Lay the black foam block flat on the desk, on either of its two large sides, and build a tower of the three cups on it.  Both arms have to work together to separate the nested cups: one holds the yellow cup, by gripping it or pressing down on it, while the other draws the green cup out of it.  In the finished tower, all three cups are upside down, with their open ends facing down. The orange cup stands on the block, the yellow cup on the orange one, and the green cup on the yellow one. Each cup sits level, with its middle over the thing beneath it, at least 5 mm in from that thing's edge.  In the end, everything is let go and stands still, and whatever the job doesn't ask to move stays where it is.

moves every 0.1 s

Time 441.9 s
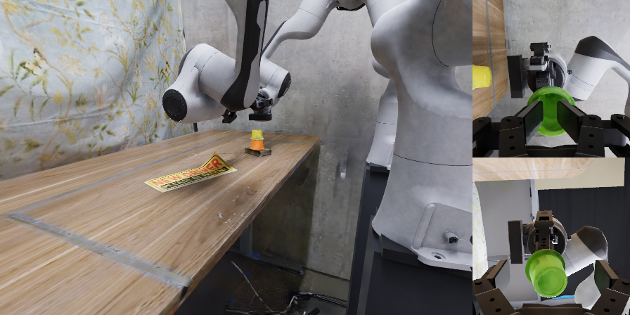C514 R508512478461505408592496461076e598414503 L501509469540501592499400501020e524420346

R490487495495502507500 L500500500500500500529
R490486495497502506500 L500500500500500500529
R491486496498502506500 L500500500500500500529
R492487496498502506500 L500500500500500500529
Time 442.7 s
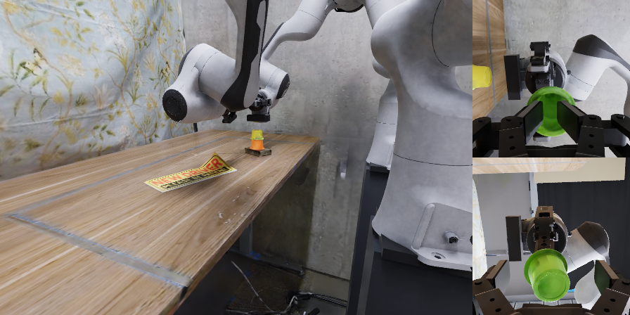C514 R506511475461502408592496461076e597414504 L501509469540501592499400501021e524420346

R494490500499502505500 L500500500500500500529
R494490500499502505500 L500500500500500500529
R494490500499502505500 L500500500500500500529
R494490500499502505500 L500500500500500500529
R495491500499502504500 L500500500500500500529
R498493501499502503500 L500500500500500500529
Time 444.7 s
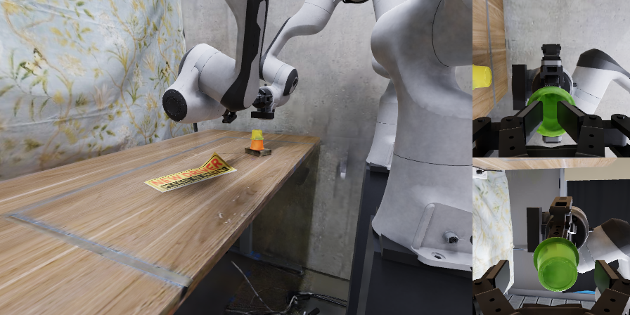C514 R504508475445503416584499445076e602409497 L501509469540501592499400501021e524420346

R507501498504503498500 L500500500500500500529
R505502499504502498500 L500500500500500500529
R504502499503502498500 L500500500500500500529
R504502499503501499500 L500500500500500500529
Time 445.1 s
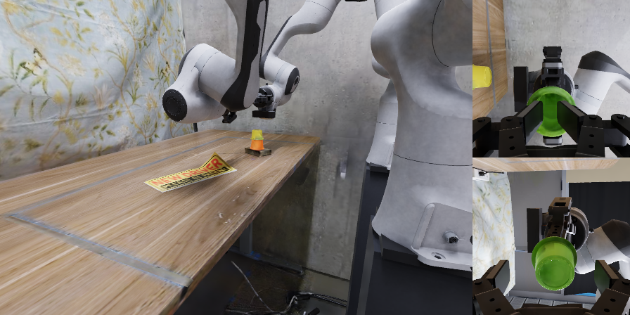C514 R505508475444503417583499444076e602408496 L501509469540501592499400501021e524420346

R504501499503501499500 L500500500500500500529
R504501499503501499500 L500500500500500500529
R504501499503501498500 L500500500500500500529
R504501499503501498500 L500500500500500500529
R504501499503501498500 L500500500500500500529
R504501499503501498500 L500500500500500500529
R504501499503501498500 L500500500500500500529
R504500498503501499500 L500500500500500500529
R504499498 L500500500500500500529
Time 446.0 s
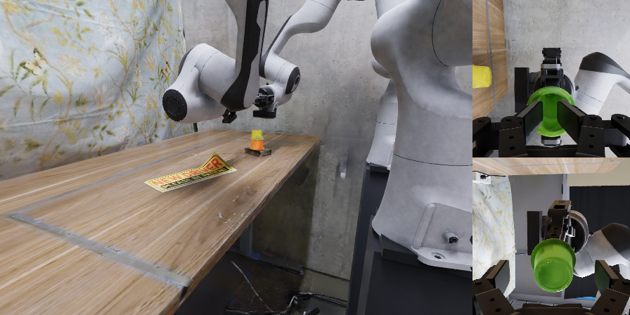C514 R505508475444506417583500444076e603407495 L501509469540501592499400501021e524420346

R502499498 L500500500500500500529
L500500500500500500529
L500500500500500500529
L500500500500500500529
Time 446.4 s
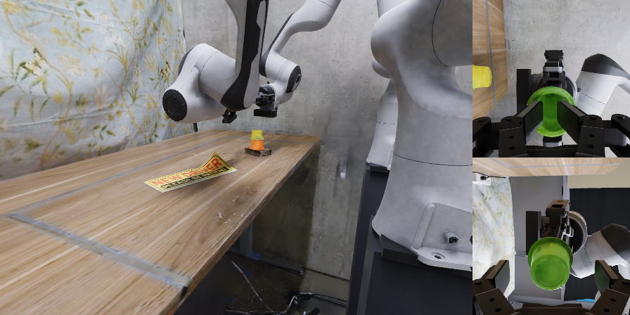C514 R506508474444507418583500444076e604406494 L501509469540501592499400501021e524420346

L500500500500500500529
R500501500499500500460 L500500500500500500529
R500501500499500500460 L500500500500500500529
R500501500500500500460 L500500500500500500525
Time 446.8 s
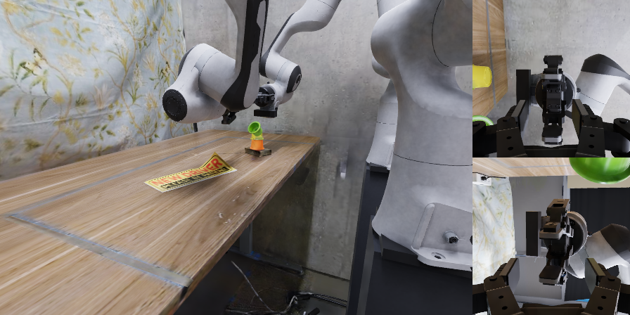C514 R506508474444507418582500443051e604406494 L501509469540501592499400501045e524420346

R500500500500500500460 L500500500500500500509
R499500500500500500460
R499500500500500500465
R499500500500500500475
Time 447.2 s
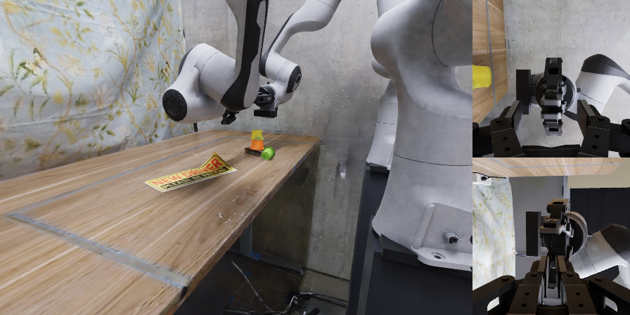C514 R506508474443507418582500443005e604406494 L501509469540501592499400501050e524420346

R499500500500500500491
hold
hold
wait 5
L500500500500500500460
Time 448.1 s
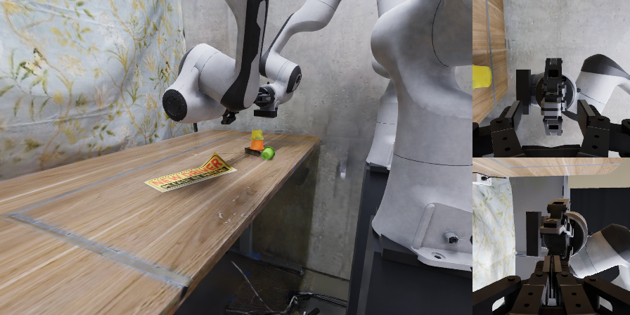C514 R506508474443507418582500443002e604406494 L501509469540501592499400501049e524420346

L500500500500500500460
L500500500500500500460
L500500500500500500468
L500500500500500500484
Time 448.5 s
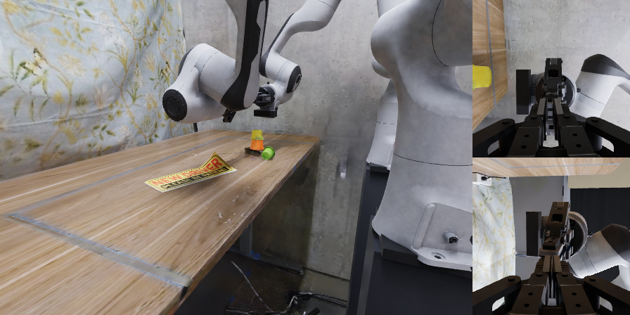C514 R506508474443507418582500443002e604406494 L501509469540501592499400501004e524420346

L500500500500500500493
hold
hold
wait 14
R502500501503500498540 L497500495500500500540
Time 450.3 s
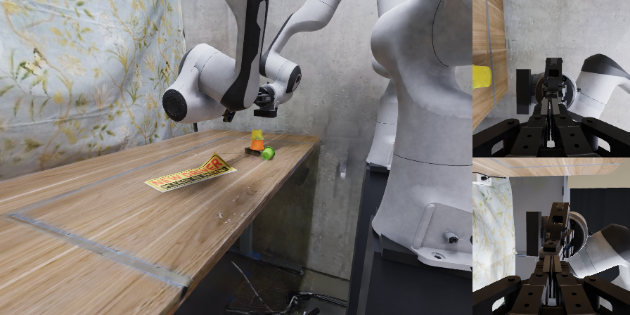C514 R505508474443507418582500443002e604406494 L501509469540501592499400501002e524420346

R504500501507500495540 L495500489500500500540
R510500501512499492540 L488498476500500500540
R516497499517499489540 L482497463500500500540
R520496497516498488540 L481496461500500500540
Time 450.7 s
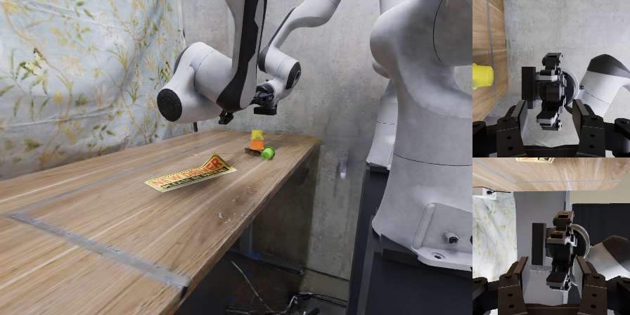C514 R505509476443518420582502443048e606404490 L498508464540501592499400501048e525419344

R524498495518498487527 L480495457500500500540
R527502494519498486514 L481494456500500500531
R526505495517498488500 L485495463500501500518
R525509494518499487500 L484494462500501500505
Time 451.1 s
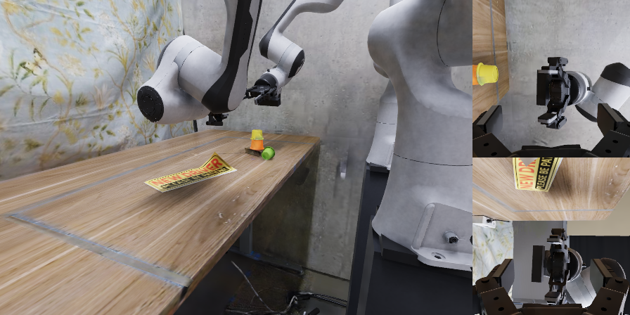C514 R508509475447537424582503443068e612400479 L492507452539500592499400501085e527418340

R525512495518499486500 L482493460
R523513495516499487500 L483493465
R521513495517498487500 L480492462e507495494
R520515496518498487500 L478492461e506496494
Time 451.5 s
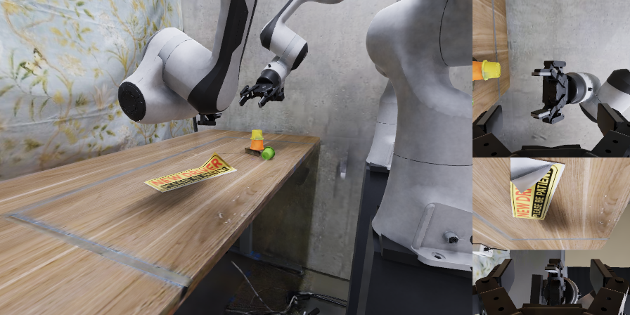C514 R511512474452555432583503444068e617398471 L488505441539500592499400501085e529416337

R519514497517499488500 L480492465
R518515496517499487500 L479492463
R518516497518499486500 L478491461
R517515498516499488500 L480492465
